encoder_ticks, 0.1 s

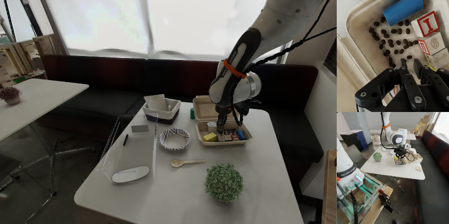R joints -7 34 -10 -127 14 160 -41, 503 -176 39, -1 -2 -100, -21 98 -2, 20. Camera 281 454 580, 55 -62 -56, -78 -63 -6
1969,2438,1935,606,2209,3869,1579,20

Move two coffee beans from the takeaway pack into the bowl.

1939,2449,1960,614,2221,3873,1548,21
